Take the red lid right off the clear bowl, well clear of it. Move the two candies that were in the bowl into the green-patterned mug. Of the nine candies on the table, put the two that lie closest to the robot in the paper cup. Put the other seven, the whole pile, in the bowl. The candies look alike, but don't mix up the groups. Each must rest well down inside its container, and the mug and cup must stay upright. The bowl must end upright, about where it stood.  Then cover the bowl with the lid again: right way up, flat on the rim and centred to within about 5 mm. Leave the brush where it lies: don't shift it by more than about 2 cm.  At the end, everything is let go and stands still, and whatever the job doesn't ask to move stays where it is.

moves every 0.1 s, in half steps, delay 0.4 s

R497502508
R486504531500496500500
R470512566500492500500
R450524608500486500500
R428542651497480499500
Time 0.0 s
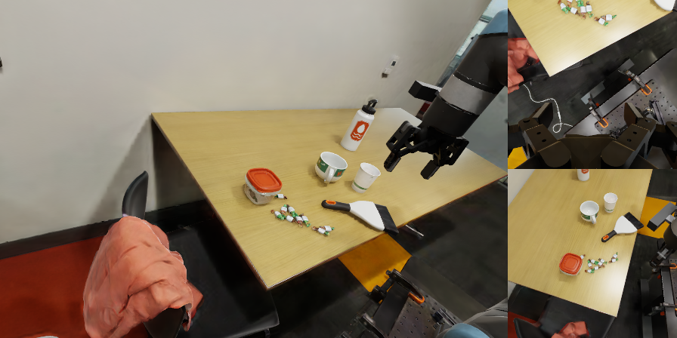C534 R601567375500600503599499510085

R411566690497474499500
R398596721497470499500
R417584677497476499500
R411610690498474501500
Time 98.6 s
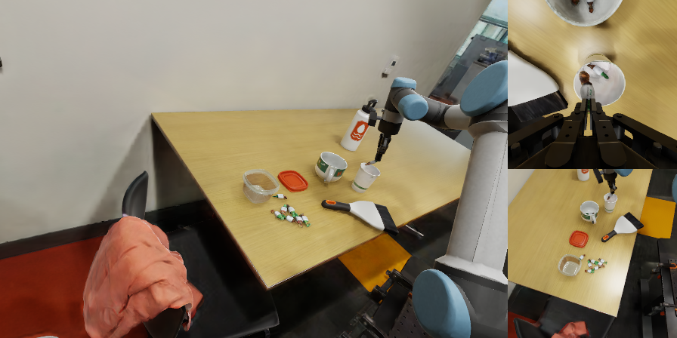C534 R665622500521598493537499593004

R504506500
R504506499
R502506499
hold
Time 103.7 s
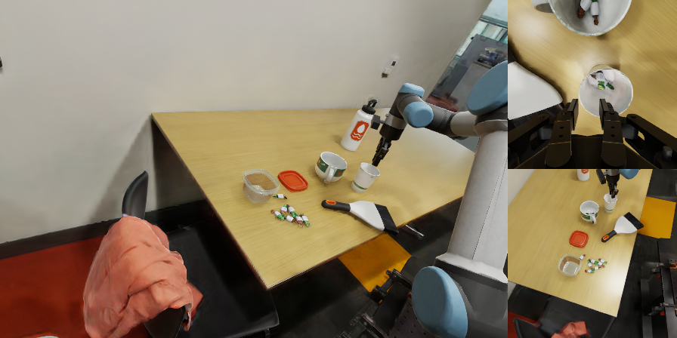C534 R663626498509600497538500593027

R476510492
R413528470
R321556429503502503500
R230584370505502507500
R262574381505502507500
R320556403504500505500
R290566359502500506500
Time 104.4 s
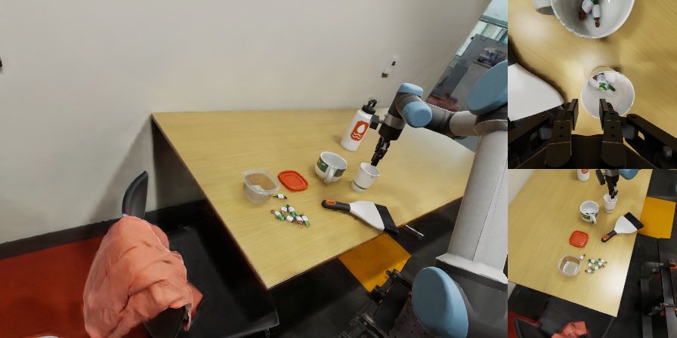C534 R660627497509600497538500593027

R341550386
R284570318503500507500
R331556349502500506500
R299568291503500507500
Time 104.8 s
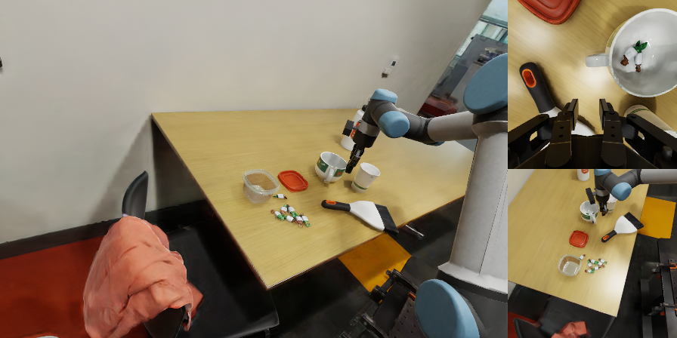C534 R632635484507600499538499592027

R350552333502500506500
R339556295501500508500
R385542339
R388542325500502506500
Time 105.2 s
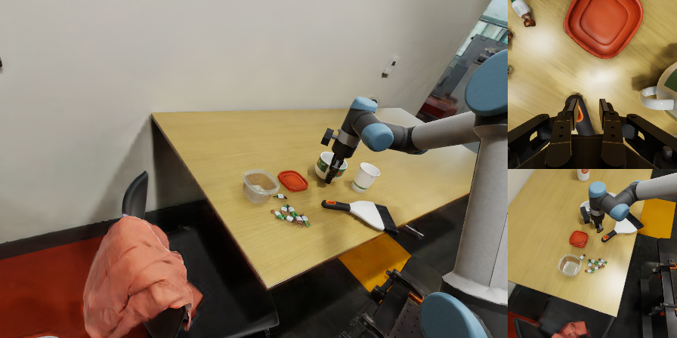C534 R610642467505600500538498592027

R413534350
R438524387
R461516423
R479510457
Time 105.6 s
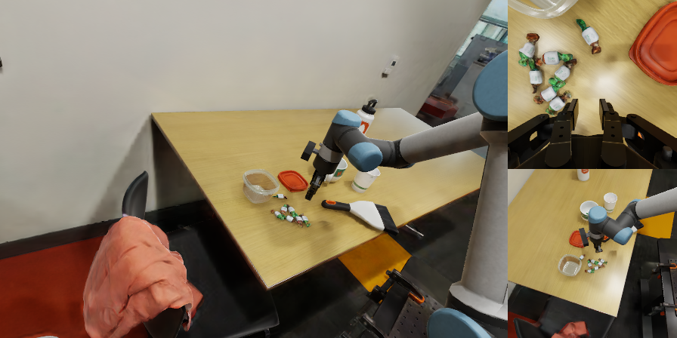C534 R593648448502600501538499592027

R489506477
R495504487
R496502491
R498500494
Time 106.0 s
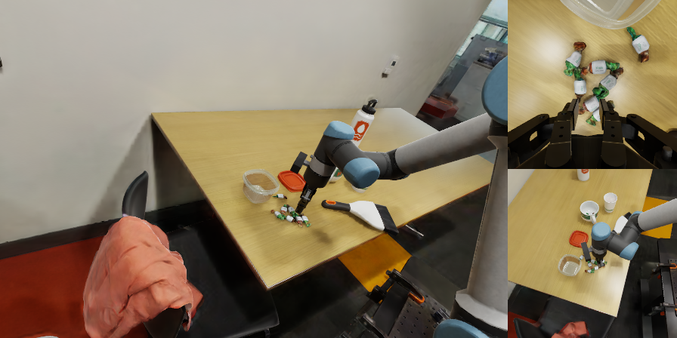C534 R584651432501600501539499592027

hold
hold
hold
hold
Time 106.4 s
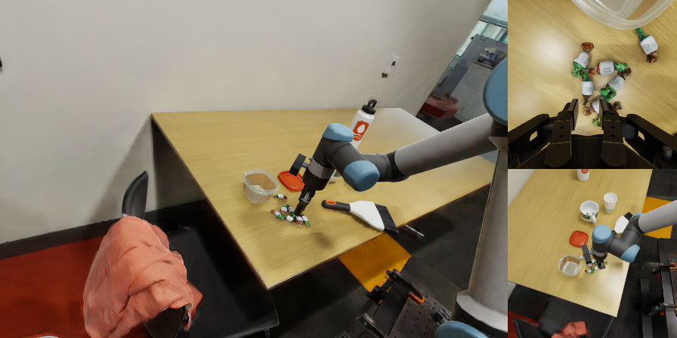C534 R582652430501600501539499592027

hold
R495510504498496501500
R487520505498494501500
R481530507498490501500
R476536510500488500500
R474538510500488500500
R480538508500492500500
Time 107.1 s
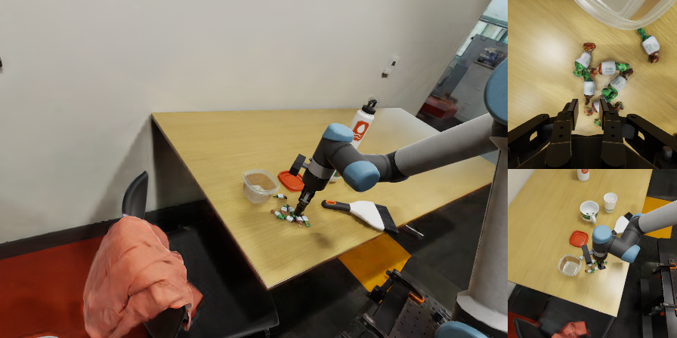C534 R582652429500600500539499592027

R486538508
R491534506
R495532504
R497528503
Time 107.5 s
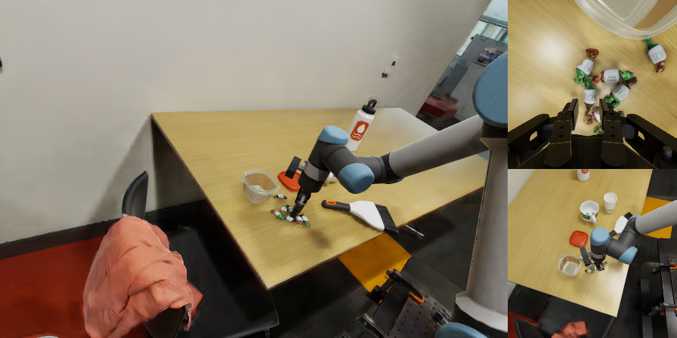C534 R580655430500600500535500594027

R499526503
R499520503
R499514503
R499510503
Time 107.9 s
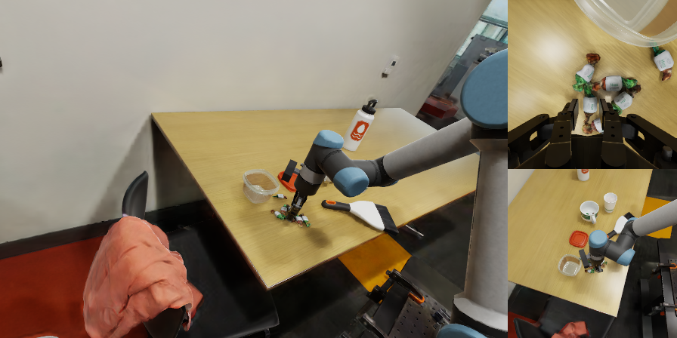C534 R579659430500600500534500594027

R499506503
R499504503500498500473
R499502503500498500473
R498500501500500500473
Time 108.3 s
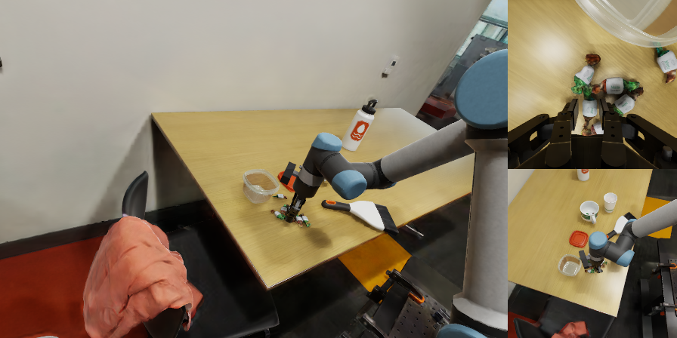C534 R578661430500600500534500594027

R500500500
R500500500500500500482
R500500500500500500482
R500500500500500500482
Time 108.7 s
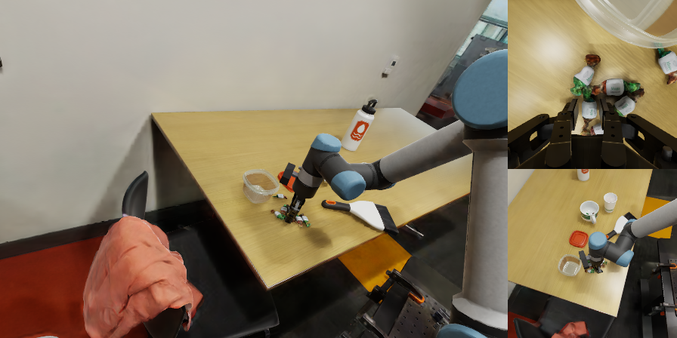C534 R578662431500600500533500594022

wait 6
R499488498
R499476498
R499458498
R500442500
R500448500
R501460502
R501474502
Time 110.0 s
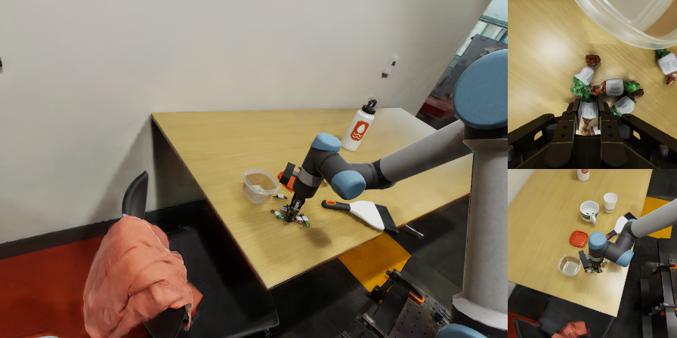C534 R578662431500600500533500594019

R499484503
R499488503
R499492503
R499494503
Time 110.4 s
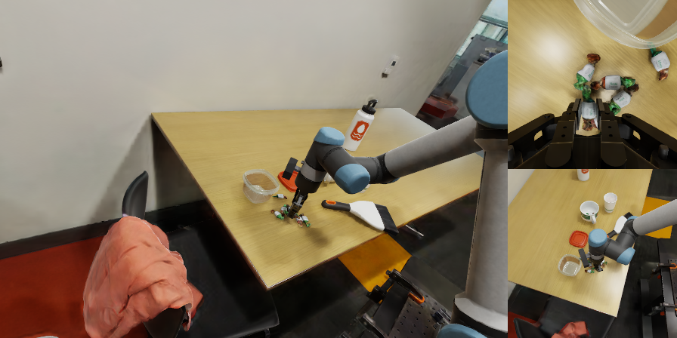C534 R578657430500600499533500594019

hold
hold
hold
hold
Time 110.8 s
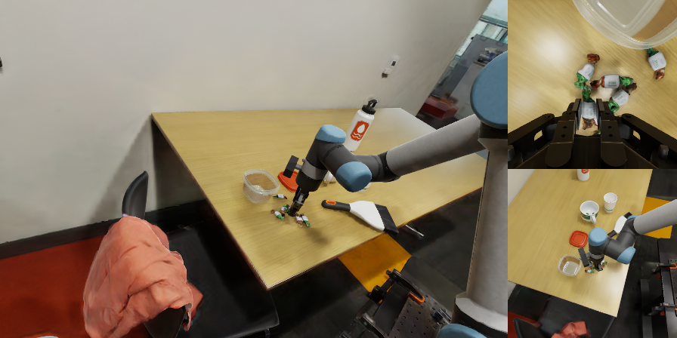C534 R578655430500600500533500594018

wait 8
R495480504
R488458509
R463436527500490500490
R442418544500480500490
R422410559500470500490
R409406570500464500490
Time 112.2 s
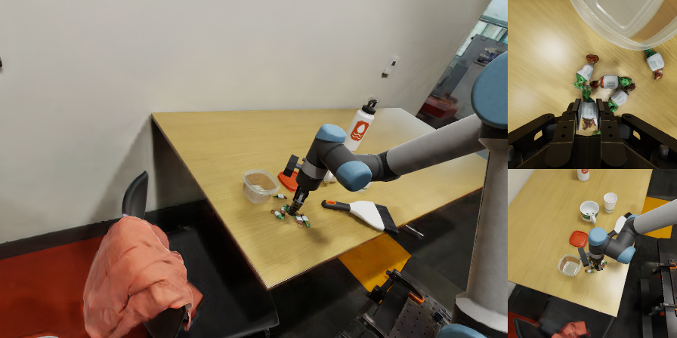C534 R578654431500600500533500594018

R403406575500460500490
R399408576500458500490
R417440563500468500490
R435470547500478500490
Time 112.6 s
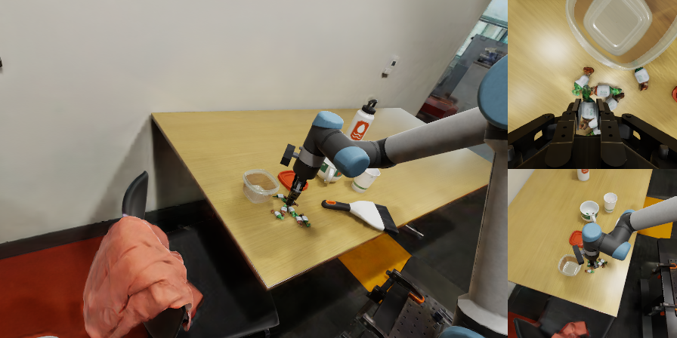C534 R574648434500600500529500596018

R451500534500488500490
R463520525500494500490
R469530521
R476528516
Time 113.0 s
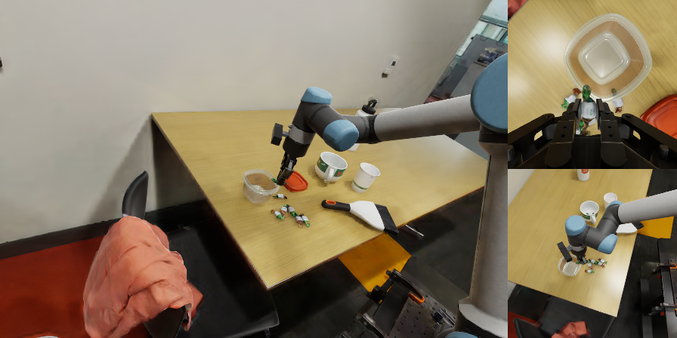C534 R561636444500600500512500599018

R478528515
R478530515
R477532518
R475536518
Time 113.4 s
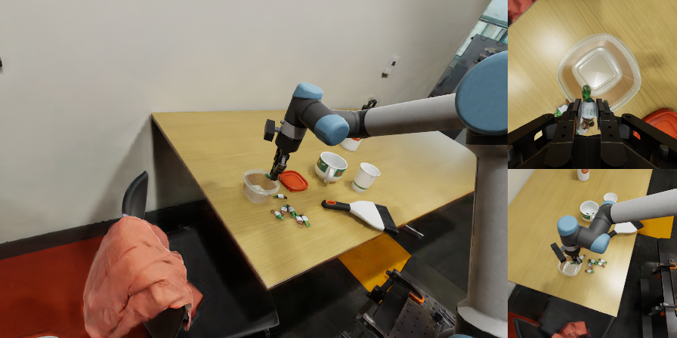C534 R556637448500600500508500600018

R473536519
R478530515
R485532510
R490536506
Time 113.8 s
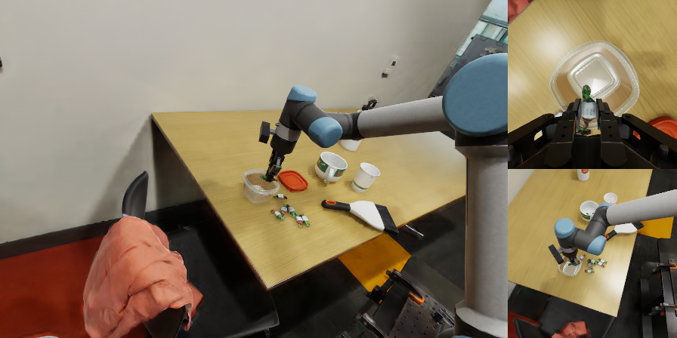C534 R554641450500600500508500600018

R494542502
R496546501
R498548501
R499540498
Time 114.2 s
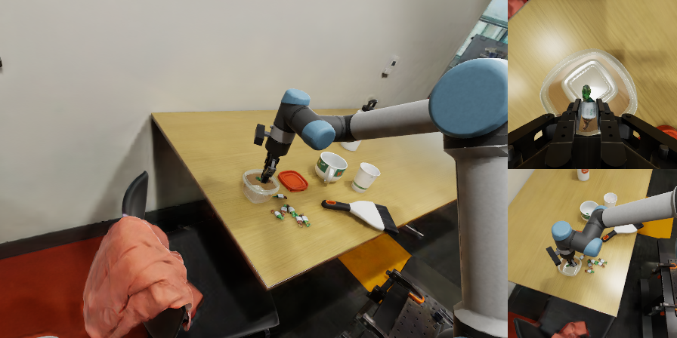C534 R551645452500600500508500600018

R499538498
R500536496
R500532496
R500530496
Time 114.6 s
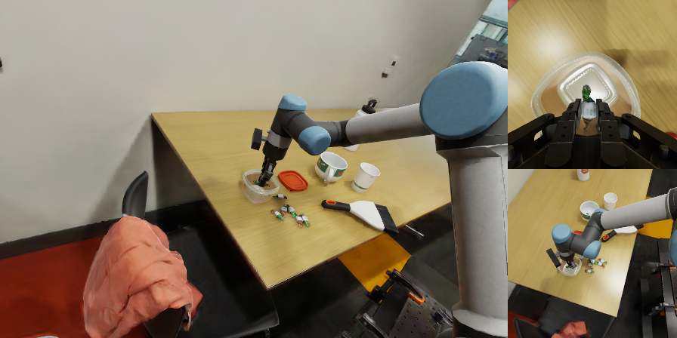C534 R550649452500600500508500600018

R502524495
R502516495
R502512495500500500514
R502508495500500500511
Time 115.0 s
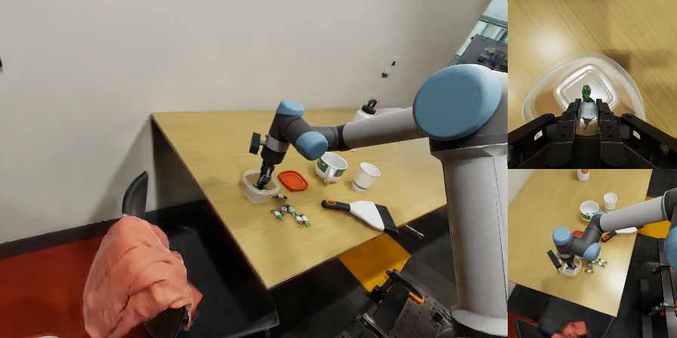C534 R550653453500600500508500600018

R502480495500500500511
R502454495499500498511
R508426493499516498507
R513404489499534498500
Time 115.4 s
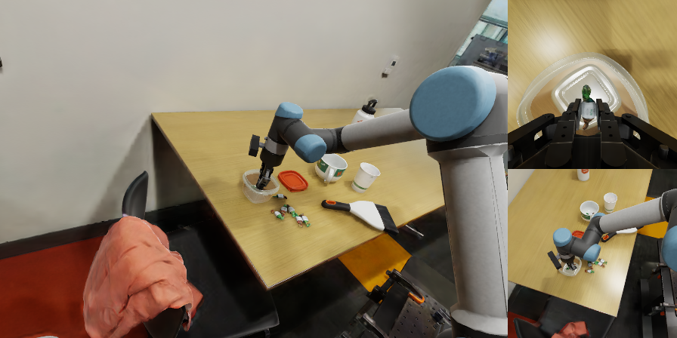C534 R550656453500600500508500600018

R531400481500550500526
R549402472500560500526
R546428475500548500526
R536450482500534500526
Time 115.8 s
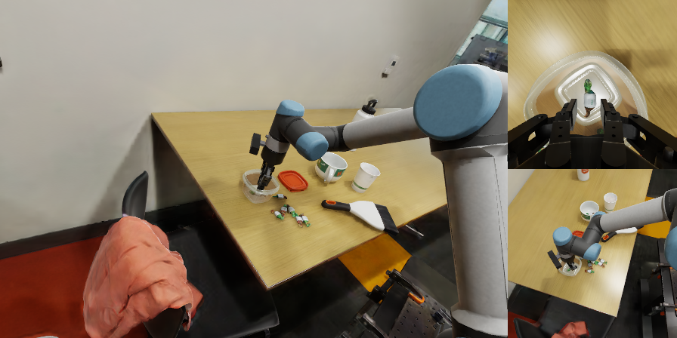C534 R551652452500600500509500600029

R523470489500520500513
R512482493500510500500
R507488497
R506492498
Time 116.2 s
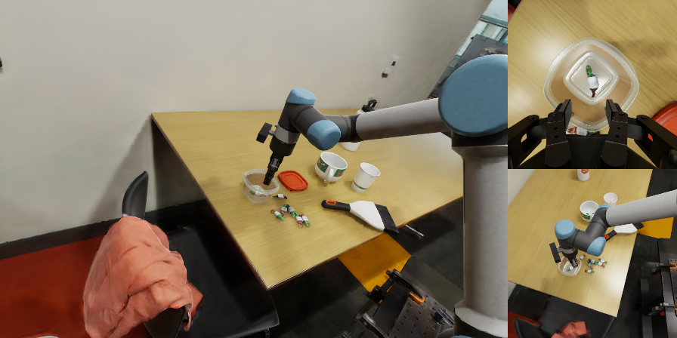C534 R555642449500600500530500595049

R504494499
R502496499
hold
hold
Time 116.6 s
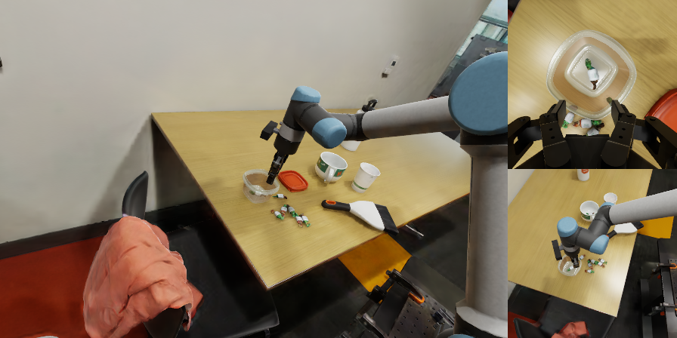C534 R557640448500600500536500593055

hold
hold
R504504499500504500500
R517510495500514500500
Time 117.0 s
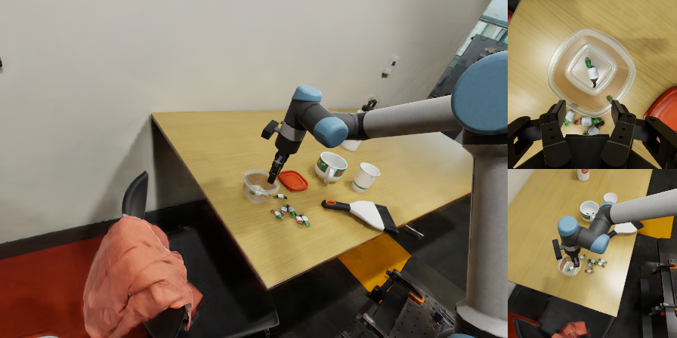C534 R557639448500600500536500593055

R538518487500530500500
R562526478500548500500
R584534469500566500500
R603542457500582500500
R617546447502594499500
R623548436502600499500
R623546430502602499500
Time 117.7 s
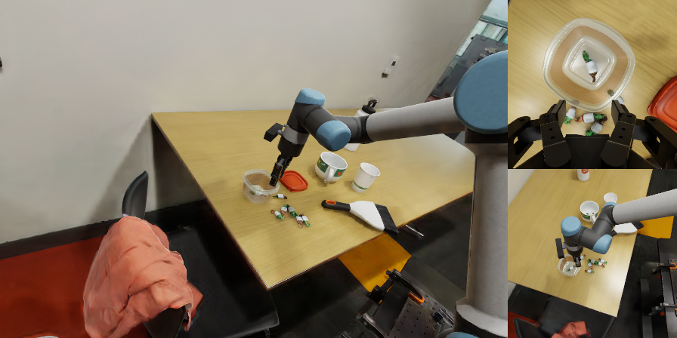C534 R561641447500600500546500589055

R616542429502598499500
R604536431500590500500
R587530438500576500500
R565522453500556500500
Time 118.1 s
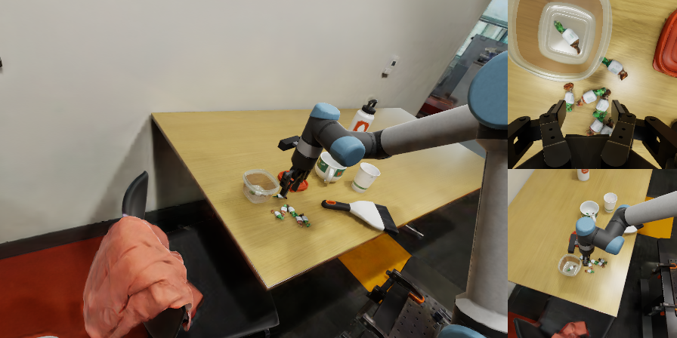C534 R573645442501600499571500571055

R541514469501538502500
R525508482501522502500
R512504491503512501500
R505500496
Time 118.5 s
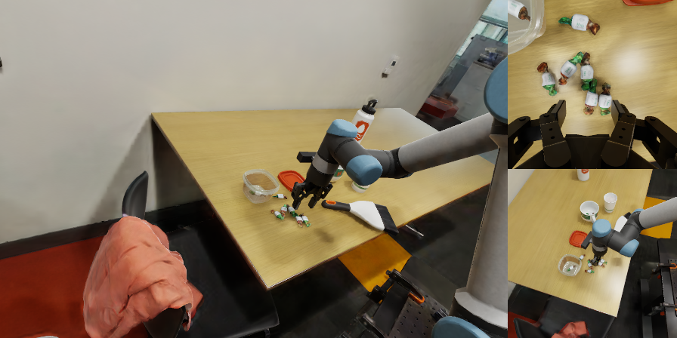C534 R588650433501600499594500535055

hold
hold
hold
hold
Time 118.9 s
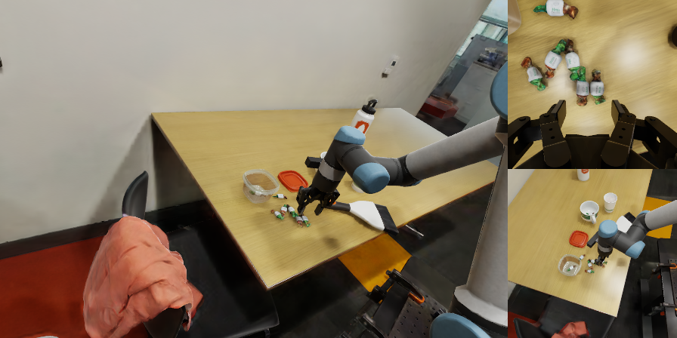C534 R592652430500600499597500523055

hold
hold
R498512505497498499500
R498522512497496499500
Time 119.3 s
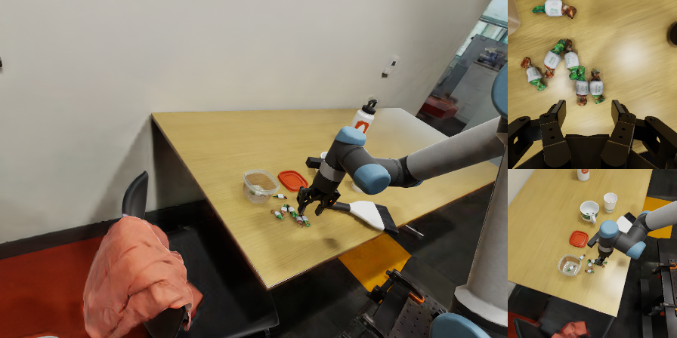C534 R592652429500600500598500522055

R496532517
R495538521500494500500
R495536521
R496536517
R496536512
R497534508
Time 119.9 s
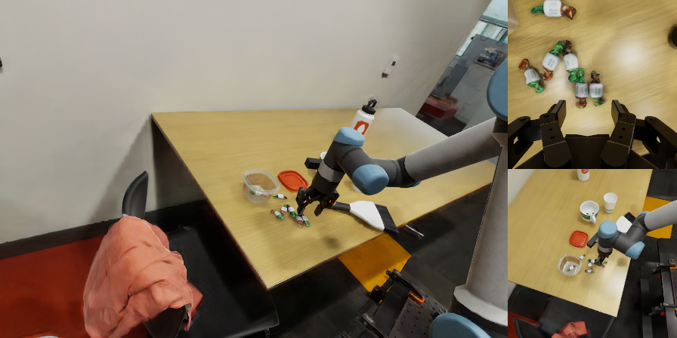C534 R592653430500600500597500523055

R498532505
R500528504
R500526504
R499518503
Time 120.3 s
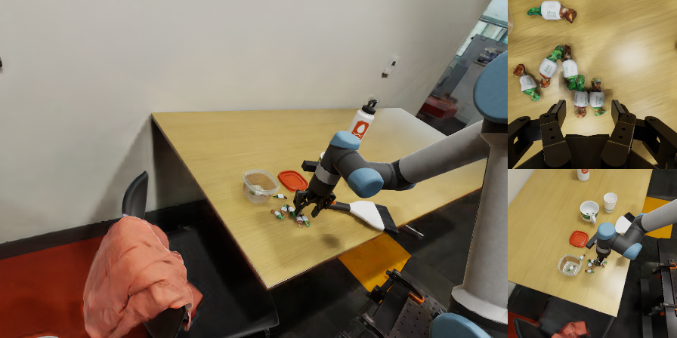C534 R591657432500600500597500524055

R499514503
R499508503
R499506503
R499506503498498501460
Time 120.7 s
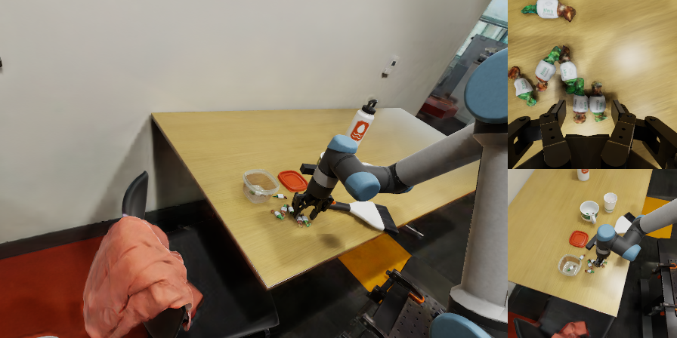C534 R591661432500600500597500524055

R499504503498498501460
R499504503498498501460
hold
R500502500500500500460
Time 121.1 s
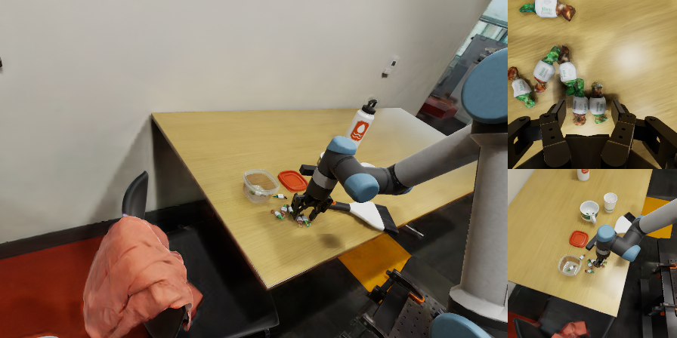C534 R591661432500600500597500524055

R502500499500500500465
R502500499500500500465
R502500499500500500465
hold
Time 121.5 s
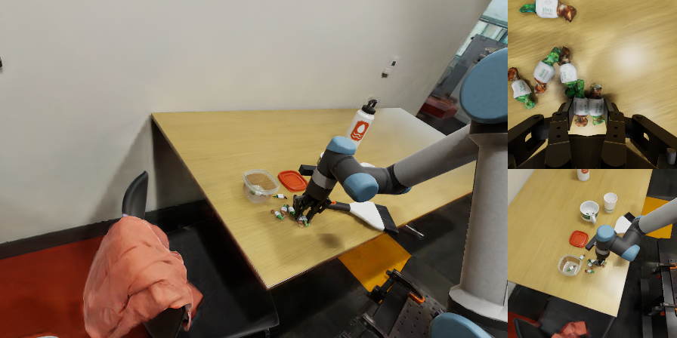C534 R591662433500600500597500525035

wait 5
R501488497
R501476497
R501458497
R499444498
R500450500
R500462500
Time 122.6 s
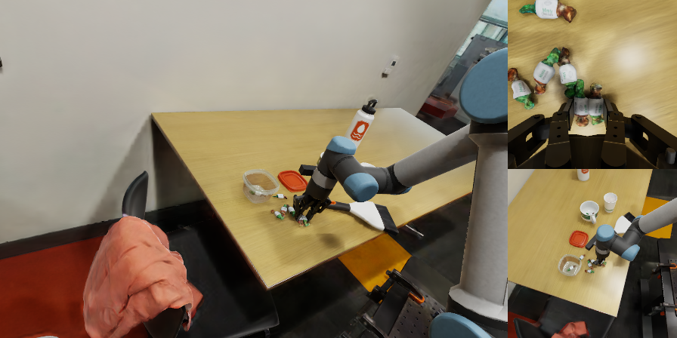C534 R591662433500600500597500525034

R499474503
R499484503
R499488503
R498492505
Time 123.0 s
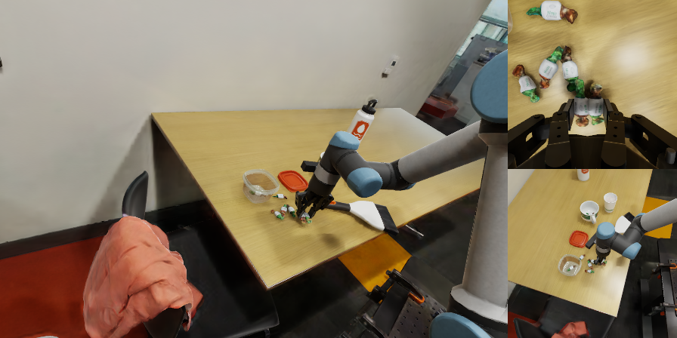C534 R591658432500600499597500525034

R498492505
R499494503
R499498503
hold
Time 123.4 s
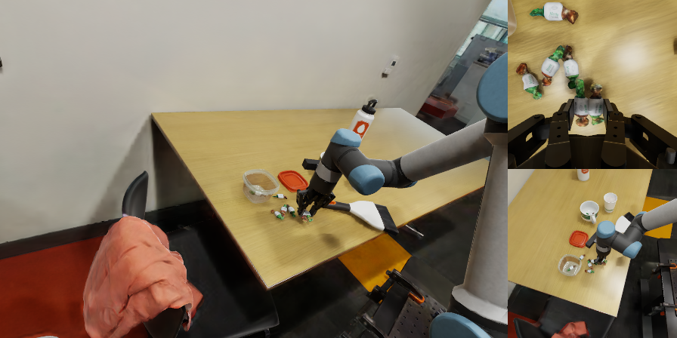C534 R591655432500600499597500525034

hold
hold
R481488507
R465474516
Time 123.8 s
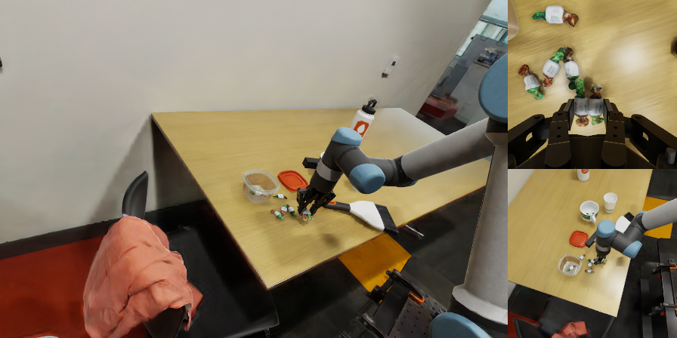C534 R591654433500600500597500525034

R437456527499516498490
R418440537499530498490
R404428544499544498490
R394422548500554500490
R391420550500558500490
R388420548500560500490
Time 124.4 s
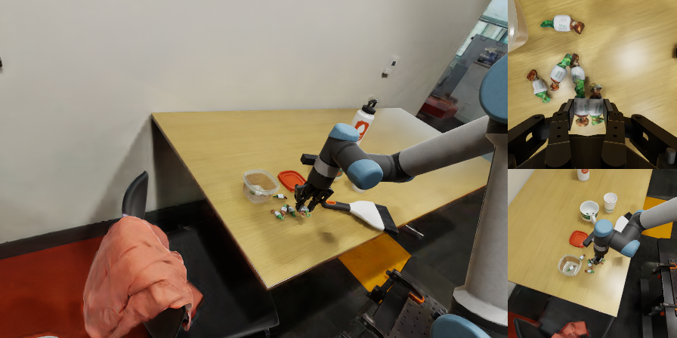C534 R589653434500600500597500525034

R386420549500562500490
R386422549498562501490
R406452539498548501490
R426482529497532499490
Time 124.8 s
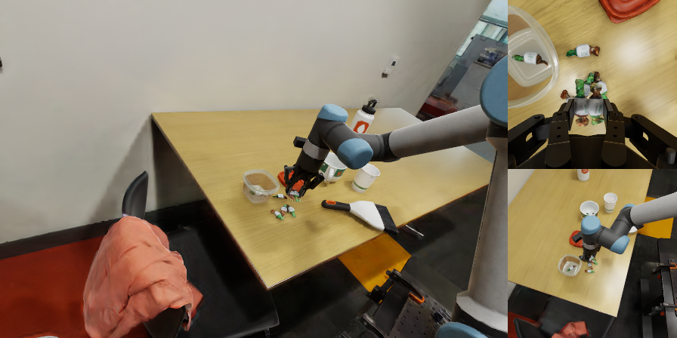C534 R576642441500600500600500503034

R446508521497518499490
R458528514497508499490
R464536512
R473534508
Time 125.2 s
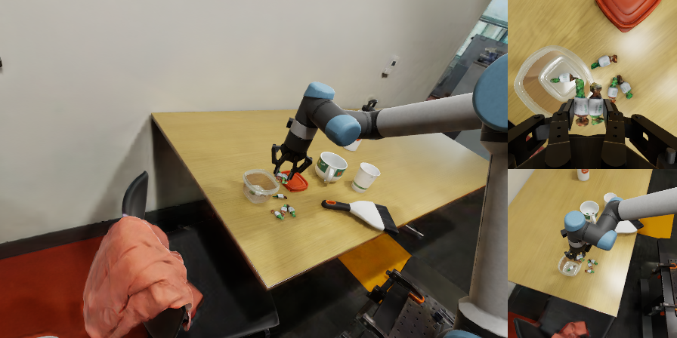C534 R563633446500600500598500479034

R475536508
R476538510
R474540510
R472544511
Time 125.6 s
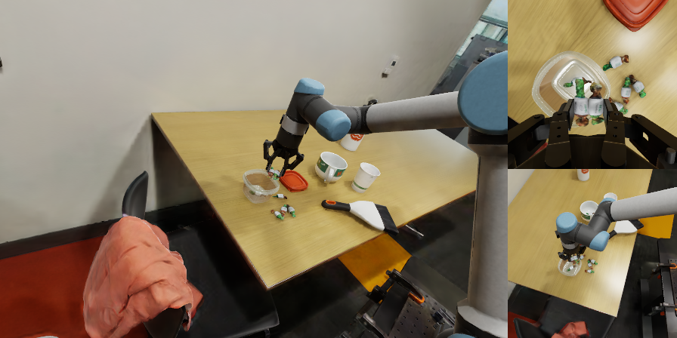C534 R558634449500600500596500474034

R470544512
R475538508
R483540505
R488544503
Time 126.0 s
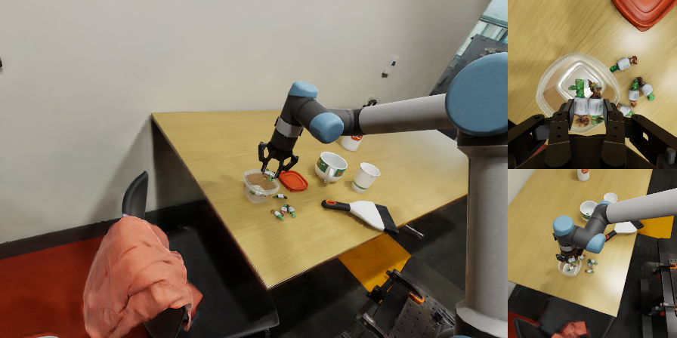C534 R555638450500600500596500473034

R494548500
R496552500
R497556499
R499546496
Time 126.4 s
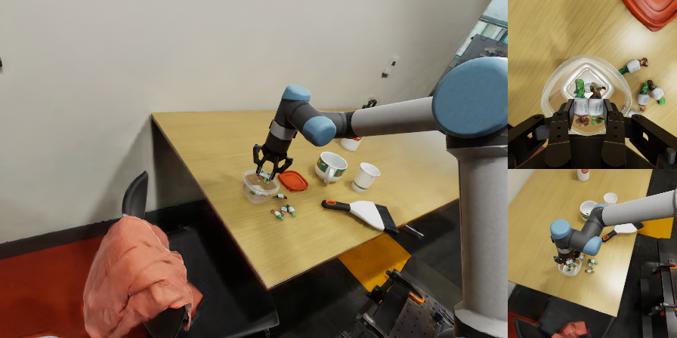C534 R552642452500600500596500473034

R500544496
R502542493
R502540493
R502538493
